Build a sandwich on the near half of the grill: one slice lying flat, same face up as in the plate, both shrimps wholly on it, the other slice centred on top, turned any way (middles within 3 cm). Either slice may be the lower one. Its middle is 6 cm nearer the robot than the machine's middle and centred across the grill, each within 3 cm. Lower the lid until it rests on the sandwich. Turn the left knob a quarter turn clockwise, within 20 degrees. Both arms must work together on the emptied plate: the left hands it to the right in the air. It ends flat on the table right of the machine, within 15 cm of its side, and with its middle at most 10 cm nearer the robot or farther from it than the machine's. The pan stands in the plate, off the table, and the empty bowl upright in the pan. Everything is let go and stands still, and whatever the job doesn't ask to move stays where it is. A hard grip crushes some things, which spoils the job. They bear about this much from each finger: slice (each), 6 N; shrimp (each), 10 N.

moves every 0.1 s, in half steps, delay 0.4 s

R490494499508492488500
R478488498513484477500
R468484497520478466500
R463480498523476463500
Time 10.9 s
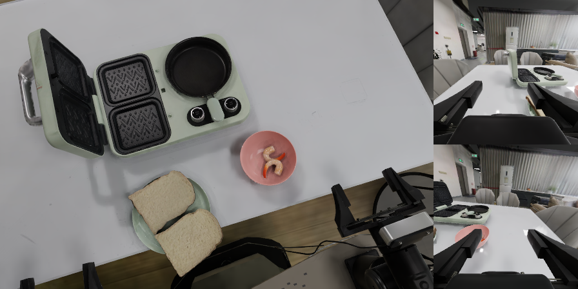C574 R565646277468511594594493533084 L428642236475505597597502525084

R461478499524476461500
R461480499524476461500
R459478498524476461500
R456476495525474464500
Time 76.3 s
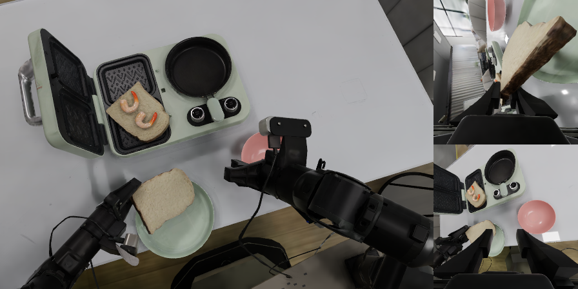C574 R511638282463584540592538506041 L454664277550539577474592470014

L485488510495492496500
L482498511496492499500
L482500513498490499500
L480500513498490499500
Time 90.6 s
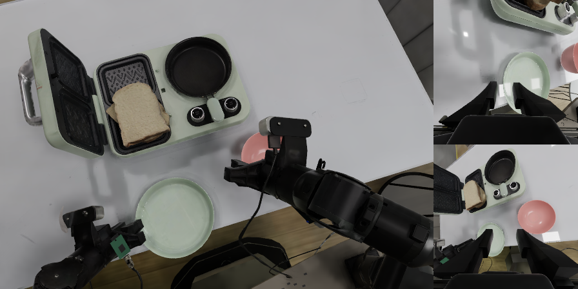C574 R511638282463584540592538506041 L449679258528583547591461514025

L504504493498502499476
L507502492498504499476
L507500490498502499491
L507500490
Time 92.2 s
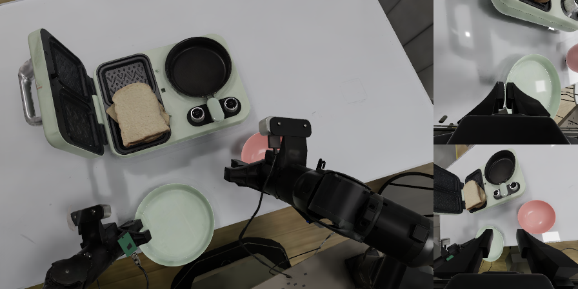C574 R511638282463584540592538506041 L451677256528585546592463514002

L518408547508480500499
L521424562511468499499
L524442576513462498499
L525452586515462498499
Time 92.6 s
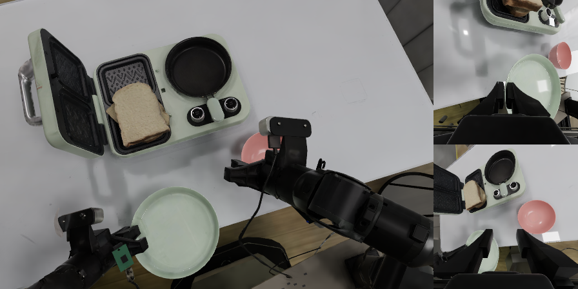C574 R511638282463584540592538506041 L453661254529585543592462513002

L515462577517472499499
L517462578520476497499
L519462578520480497499
L521460579521480498499
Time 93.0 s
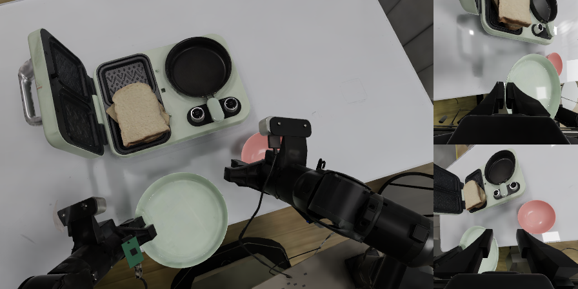C574 R511638282463584540592538506041 L458654259521587545589465527002

L513462568522486496499
L513462564522488496499
L515462563522492496499
L516460561522490496499
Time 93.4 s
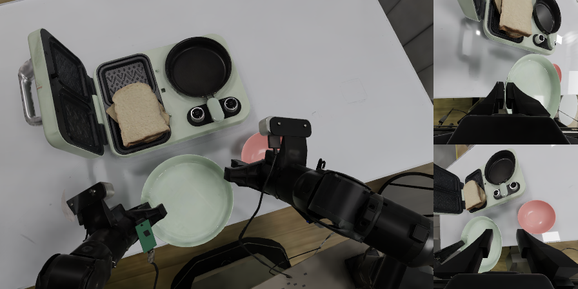C574 R511638282463584540592538506041 L461653265515588546586466538002

L514460558522492496499
L515460556522492496499
L515460556521494498499
L515460554521494498499
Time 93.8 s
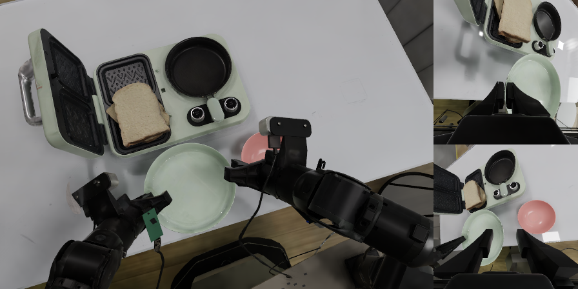C574 R511638282463584540592538506041 L462653268512588547584466542002

L513462550521496498499
L511464543520498497499
L507466540520500497499
L508466538520502497499
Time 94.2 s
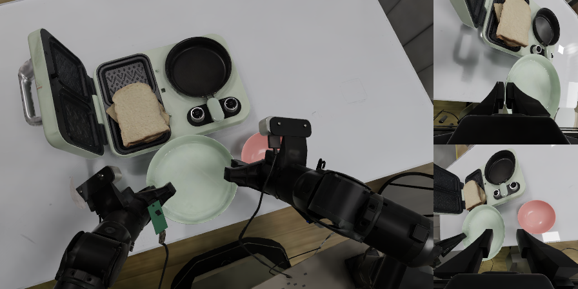C574 R511638282463584540592538506041 L464652272509587548582466546002

L506466535520502497499
L506464535520502497499
L507468533518502497499
L505478524514502496499
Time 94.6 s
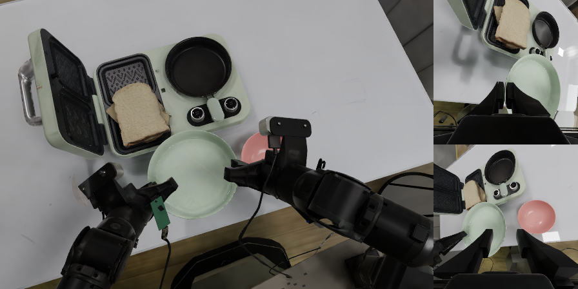C574 R511638282463584540592538506041 L464652273508587549581466547002

L502488515509500498499
L500494506
hold
hold
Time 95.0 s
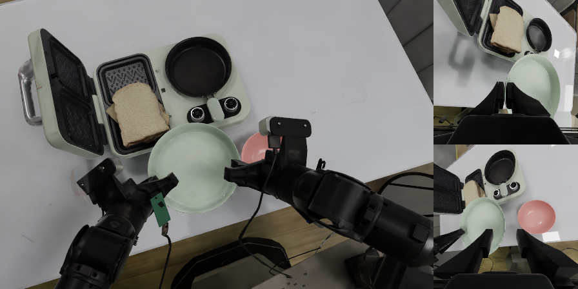C574 R511638282463584540592538506041 L465648276510584554581462544002

hold
R493514508504500499493
R487526515506500500493
R485532516506500500500
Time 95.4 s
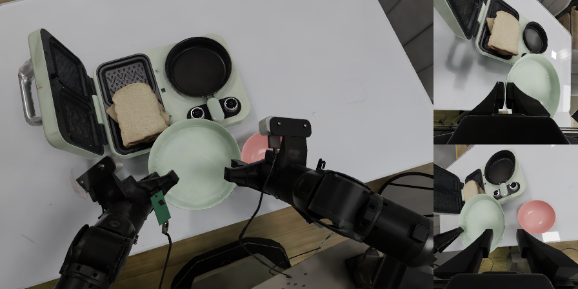C574 R511638282463584540592538506041 L465648277510583556582462543002

R485532514
R488528511504500499500
R489524509
R491520508
R491520508
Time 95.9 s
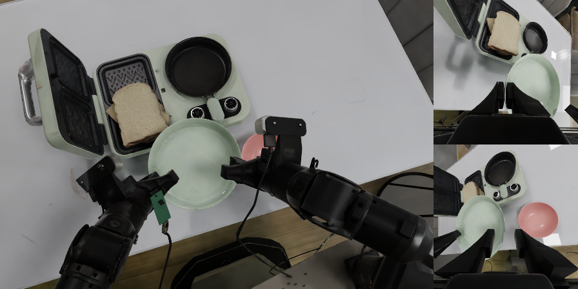C574 R509642284464583542593537507035 L465648277509583556581461544002

R492518506
R493520508
R496516507
R498510506
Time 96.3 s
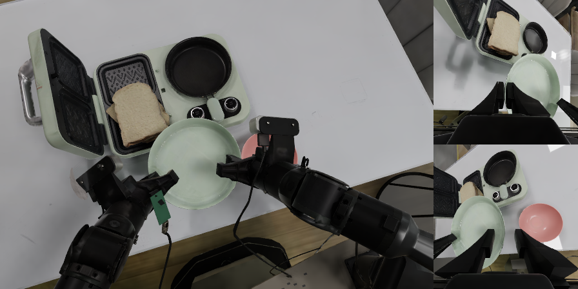C574 R507645286464583543593537507035 L465648277509583556581461544002

R501506502
R503504503502502501466
R503504503502502501466
R502504501501500498482
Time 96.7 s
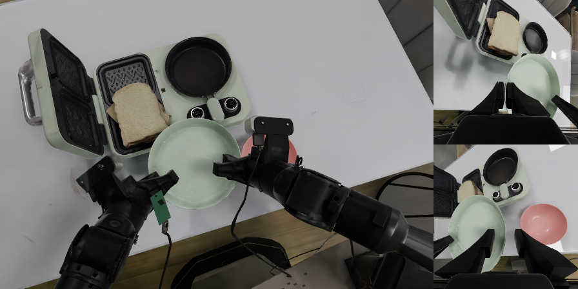C574 R506647286464583543593537507035 L465648277509583556581461544002

hold
hold
hold
hold
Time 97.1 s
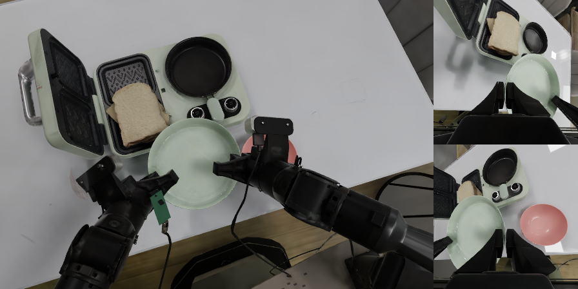C574 R506647287464582544593537507004 L465648277509583556581461543002

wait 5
L500500500500500500529
L500500500500500500529
L500502500500500500519
R499494502 L499504498
R498494501 L496484484
R498494501 L494464469
R498494499 L491448458
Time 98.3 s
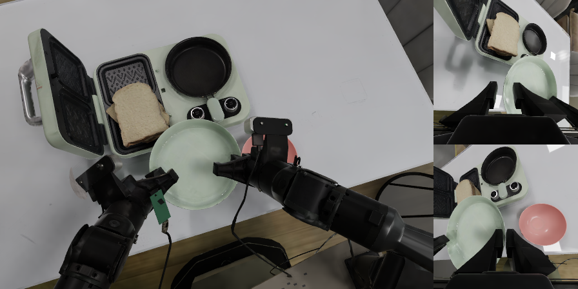C574 R507648287465583543593535507004 L465647277510582556581461544030

R498494499 L491444454
R513488520501510504497 L491468466493500502500
R529482542501518504497 L496490478493500502500
R543480558501524504497 L497506489493500502500
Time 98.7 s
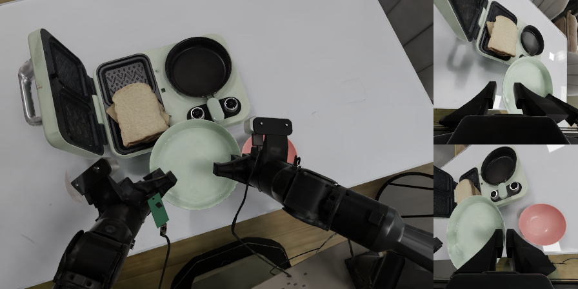C574 R507648287465583543593535507004 L464642275510581558581459543030

R551478563499528504497 L498510491493500502500
R551484561499528504497 L500508494
R552488559499528504497 L500508494
R550494558499526504497 L499508496
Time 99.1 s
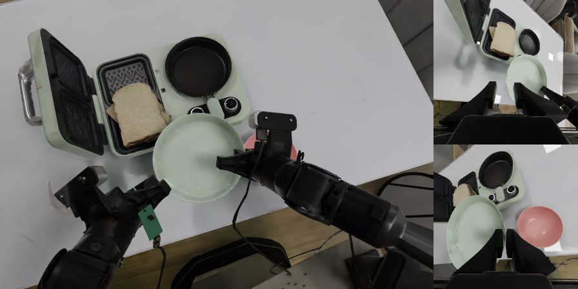C574 R510647292468583546593536501004 L464636271510581558581460543030

R549498560497528503497 L499506498
R549504562498528501497 L500506500
R549508562498528501497 L500504500
R549512560497528503497
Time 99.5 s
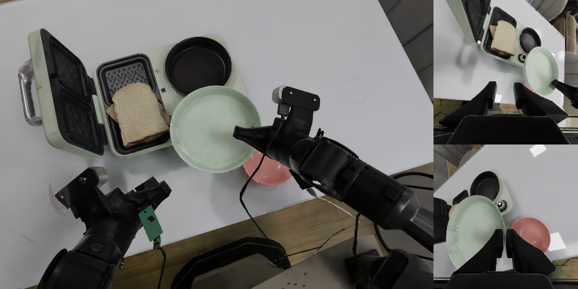C574 R519645302474582551592537487004 L464636271509582556581461544030

R549514560497528503497
R547514561499526504497
R545514561501526504497
R542516562503526505497
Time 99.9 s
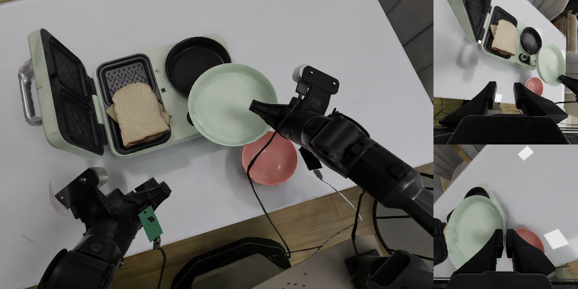C574 R527646312482583553589537473004 L463637270509582556581461544030

R542518562503526505497
R544520563503526505497
R544520563505524506497
R542522562505524504497
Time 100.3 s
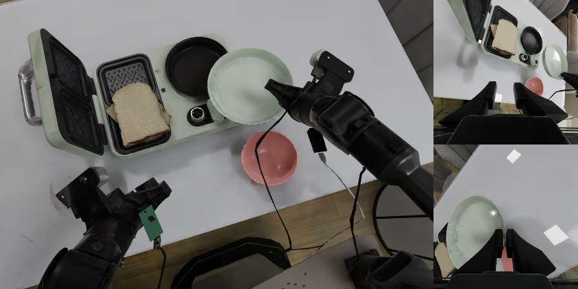C574 R535650321490584554584536460004 L463637270509583556581461544030

R543522560505524504497
R541524558505524504497
R541524558505524506497
R539530553505524506497
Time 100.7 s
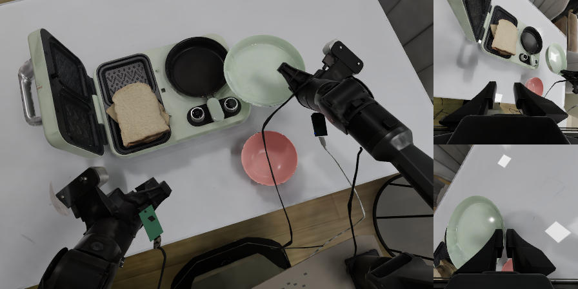C574 R542655331497584554577536448004 L463637270509583556581461544030

R536534548505524504497
R528538539505518504497
R522534531505512504497
R516526523506506502497
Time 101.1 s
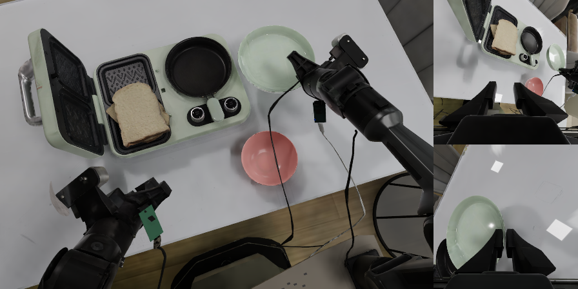C574 R549662339503584554570537438004 L463637270509583556581461544030

R513510514506504502497
R510508509
R509510505
R508512502
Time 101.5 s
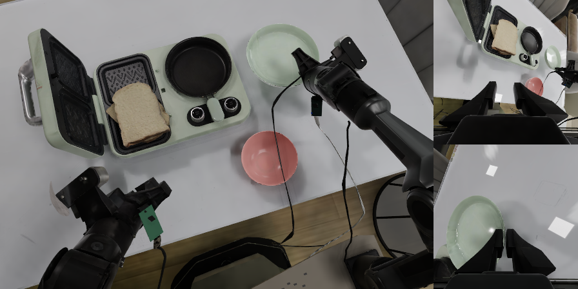C574 R552671345507584554564537433004 L463637270509583556581461544030

R508510500
R508508500
R508506500
R510506501
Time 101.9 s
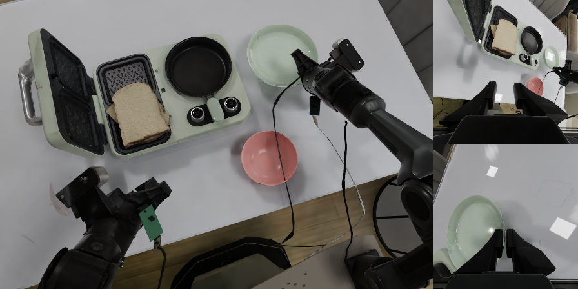C574 R552674346507583555564538433004 L463637270509583556581461544030

R510504501
R508498500
R508492500
R509488498
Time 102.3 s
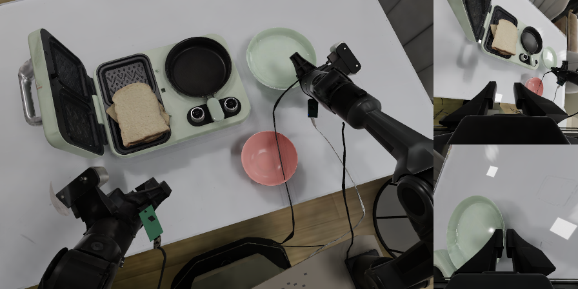C574 R552677346507583555564538434004 L463637270509583556581461544030

R509488498
R509488498
R509488498
R506488500
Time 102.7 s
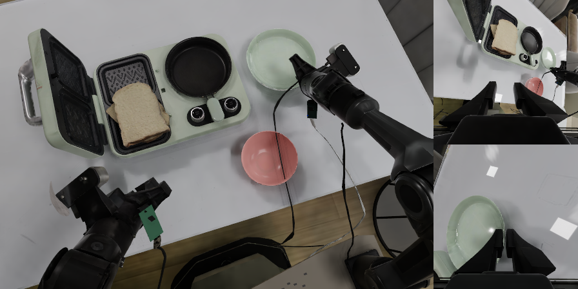C574 R553679346507583555564538433004 L463637270509583556581461544030

R504488501
R502490501
R502494501
hold
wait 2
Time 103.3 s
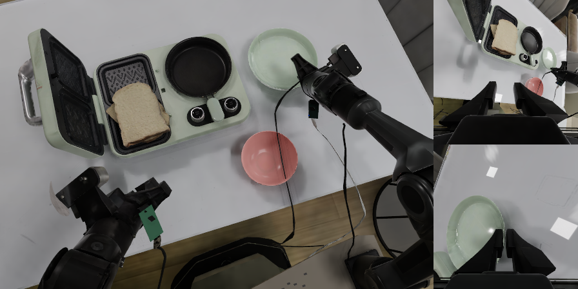C574 R553678346507583555563539433004 L463637270509583556581461544030

hold
R499514498
R497528497499500496497
R496538499
R492546498500500494497
R492542498
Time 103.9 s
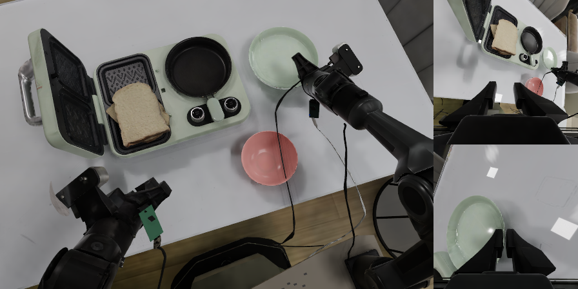C574 R554677346508583556564539433004 L463637270509583556581461544030

R493534496
R493522496
R497516497
R497512495498498499515
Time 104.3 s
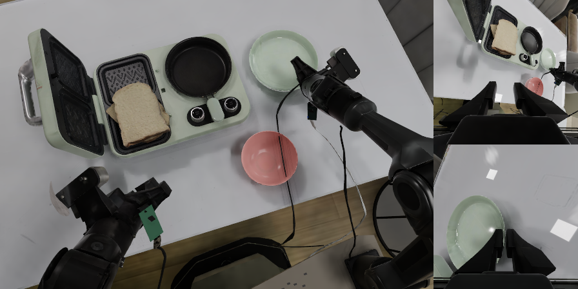C574 R554682346510582556564538433004 L463637270509583556581461544030

R498510493496500499515
R498508491496500499510
R501508490
R497472474497500497507
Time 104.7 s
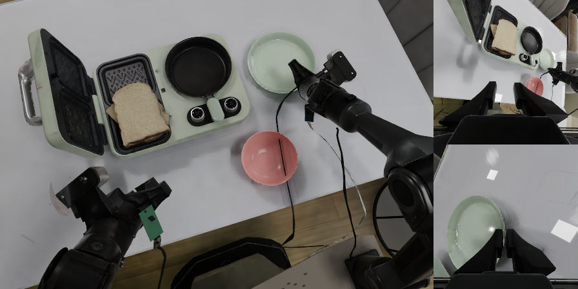C574 R553683346510581557564539434008 L463637270509583556581461544030

R494438457497500497507
R483430451498492493506
R471442450497484489500
R457462454499474483500
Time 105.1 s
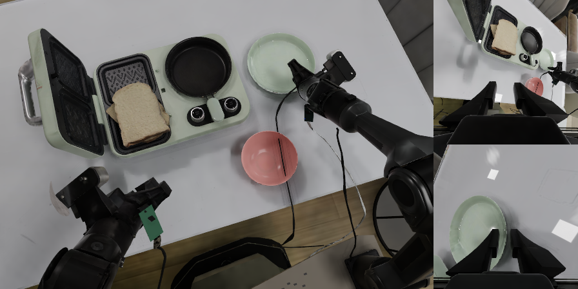C574 R553682346508581558564540434021 L463637270509583556581461544030

R448474458499468481500
R443480460500464479506
R442482462502462478506
R442484462503462476505
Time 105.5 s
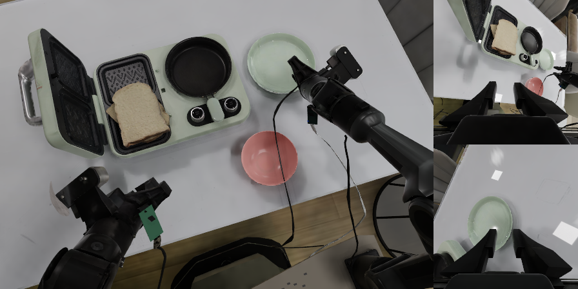C574 R548668340506579561569541441027 L463637270509583556581461544030

R442486464503462476500
R442488464505462476500
R440488464505462474500
R437490465507462475505
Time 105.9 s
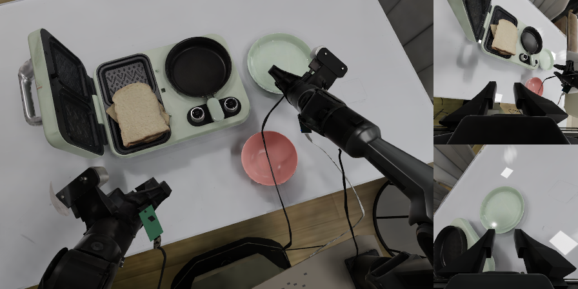C574 R537663335498577564583537458034 L463637270509583556581461544030

R439492466507462475505
R437492467507462475505
R434490468508462473500
R432492470510462474500
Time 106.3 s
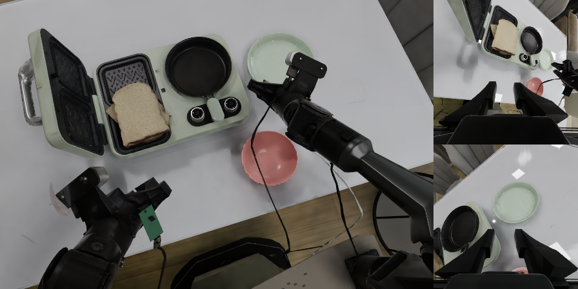C574 R526659329491574566593530479037 L463637270509583556581461544030

R432496470510464474500
R456504479506476479500
R461510483506478479506
R465514484506480479506
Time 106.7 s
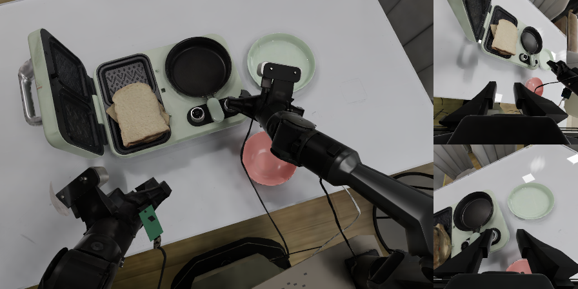C574 R514656323483572568598521501042 L463637270509583556581461544030

R463516485506478479500
R474514488505484483500
R478514491503488484500
R479514492502490486500
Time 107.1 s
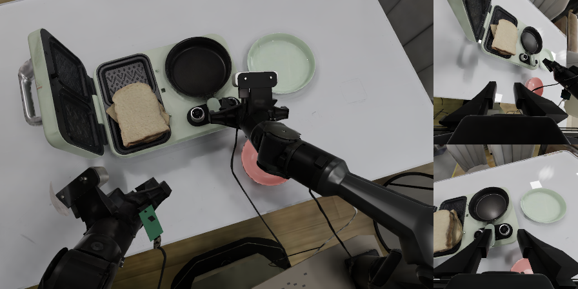C574 R506654320479570568598514516047 L463637270509583556581461544030

R479516492503490484500
R482518491502490486500
R483516493504492487500
R485516494504492487500
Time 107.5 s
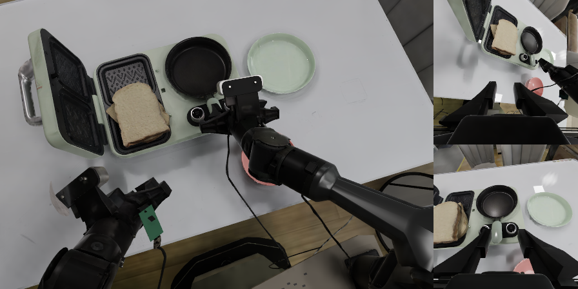C574 R502654318476569568596509525047 L463637270509583556581461544030

R485514496504492487500
R488514497501494488500
R494514498501496488500
R498514499501498490500
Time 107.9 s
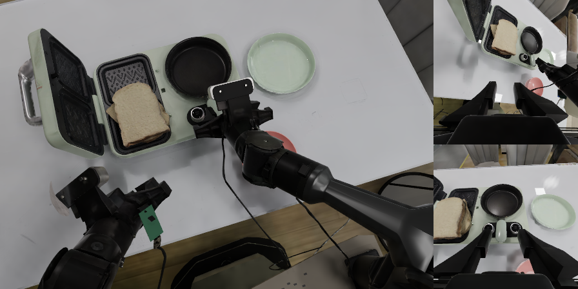C574 R499654316474569568595506530047 L463637270509583556581461544030

R500516500500500492500
R502514501500500492500
R502514501500500492500
R502514501500500492500
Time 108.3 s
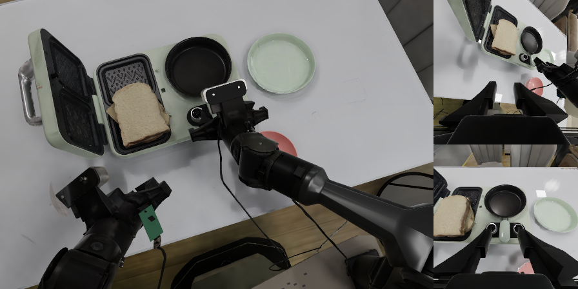C574 R497654316473569568594504533047 L463637270509583556581461544030

R502512501500500492500
R502506501
hold
hold
hold
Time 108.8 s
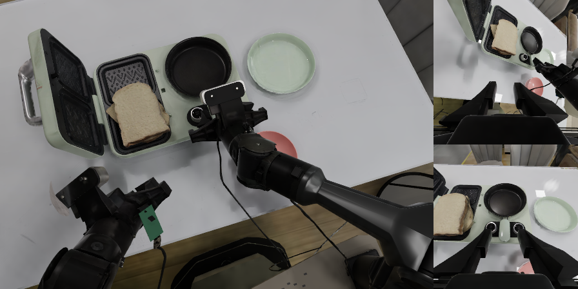C574 R497656315475570567594502533047 L463637270509583556581461544030

hold
R494520515
R489540530
R484550539
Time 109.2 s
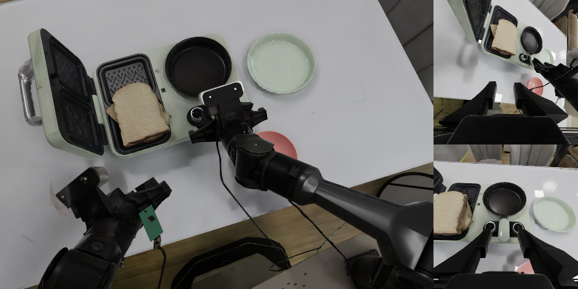C574 R497656315476570568594500533047 L463637270509583556581461544030

R483550543
R485536537498500506500
R487524532500500506500
R490508520500502506500
R495500511500502506500
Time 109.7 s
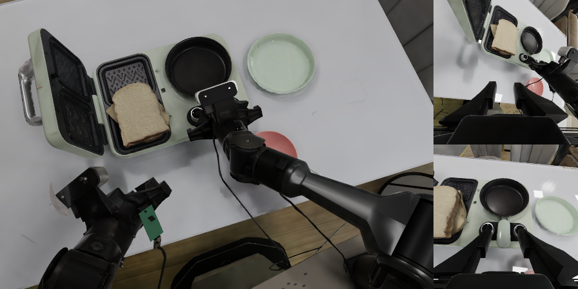C574 R495664320478571567594497534047 L463637270509583556581461544030

R500500506498502506460
R501500502498502506460
R503500503499502504469
R503500503499502504472
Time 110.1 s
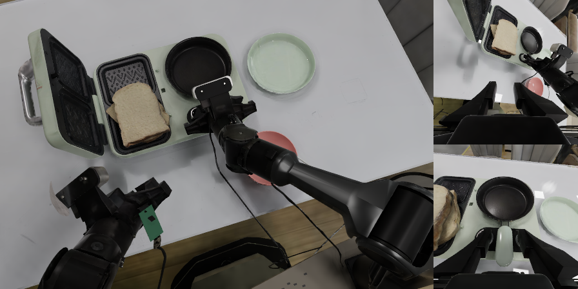C574 R493667324477570568594498534047 L463637270509583556581461544030

R503500503499502504472
R504500501497502503472
hold
hold
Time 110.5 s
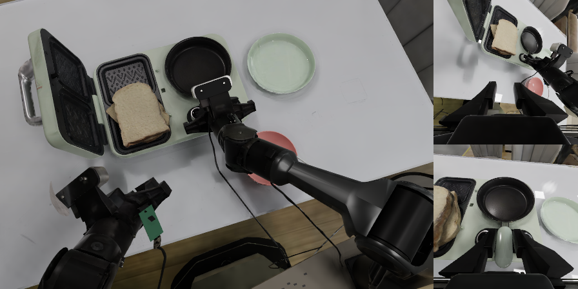C574 R493667324476570568594499535029 L463637270509583556581461544030

R501482502501502502490
R499462502503500503490
R501432502
R503402503
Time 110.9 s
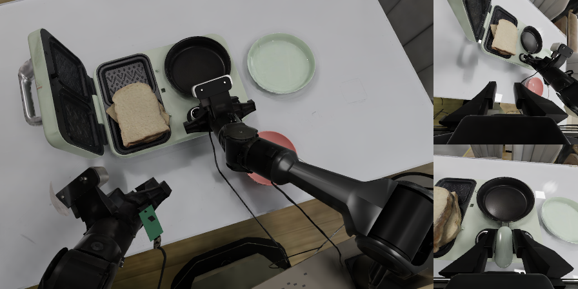C574 R493667324475570567594500535029 L463637270509583556581461544030

R525406507506506502490
R543420510506512502490
R556450514506516502490
R566472515504518501490
